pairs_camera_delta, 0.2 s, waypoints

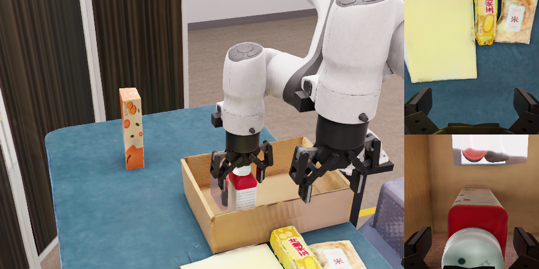R 92 114 1125, 2 86 51, 94 -18 27, 85. L 213 96 800, 0 85 52, 96 -15 24, 85. Camera 810, 0 -86 -51

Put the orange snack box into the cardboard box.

R: position x=+0 y=-46 z=-26 rotation rx=-0.4 ry=+0.0 rz=+0.5 grip=-1
